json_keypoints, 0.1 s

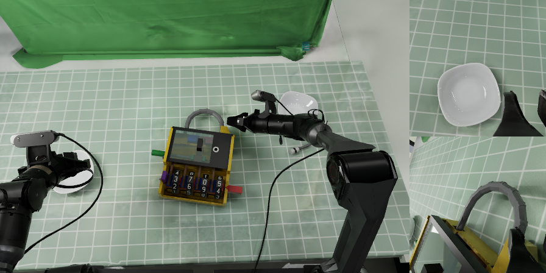R 440 -91 61, 36 77 -53, 32 -64 -70, 27. L 264 326 197, 64 8 -77, 12 -99 0, 26. Camera -1 -1 860, 44 0 -90, 0 -100 0
{"right": {"points": [396.4, -183.3, 125.0, 432.2, -76.4, 77.6, 447.3, -106.5, 44.7]}, "left": {"points": [187.6, 316.7, 289.0, 267.0, 302.9, 197.1, 261.2, 348.9, 196.9]}}

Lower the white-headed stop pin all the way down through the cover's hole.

{"right": {"points": [392.8, -184.4, 127.1, 431.0, -77.2, 80.2, 446.6, -113.5, 42.1]}, "left": {"points": [187.6, 316.8, 289.0, 267.0, 302.2, 197.1, 261.2, 349.3, 196.9]}}
